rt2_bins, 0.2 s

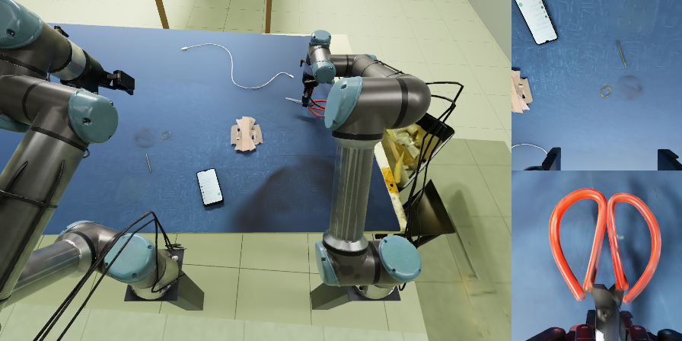R 732 -206 56, 0 0 -100, -93 36 0, 25. L 377 403 426, 50 -2 -87, 0 100 -2, 88. Camera -178 38 921, 53 -1 -85, 0 -100 1

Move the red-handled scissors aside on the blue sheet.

0 145 157 115 128 128 161 255 128 128 128 128 128 128 0
